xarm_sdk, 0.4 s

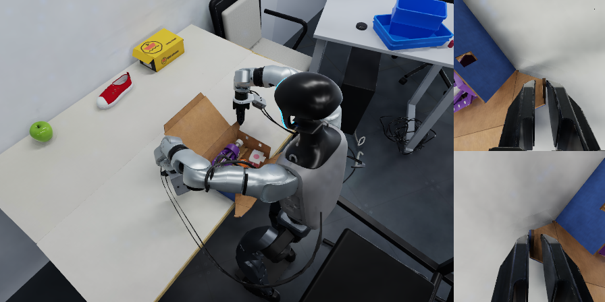R 315 -139 58, -18 23 -96, -60 74 29, 11. L 295 179 57, -14 -24 -96, 53 80 -28, 10. Camera -145 516 958, 37 -46 -81, -78 -63 0
right.set_servo_cartesian([314.7, -138.8, 57.8, 163.1, 0.1, -141.1])
right.set_gripper_position(115)
left.set_servo_cartesian([294.8, 179.4, 57.3, -163.7, 0.9, 147.0])
left.set_gripper_position(108)

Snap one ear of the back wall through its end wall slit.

right.set_servo_cartesian([314.0, -143.8, 55.9, 163.0, -0.5, -141.6])
right.set_gripper_position(0)
left.set_servo_cartesian([295.9, 181.5, 56.3, -164.0, 0.7, 146.4])
left.set_gripper_position(0)
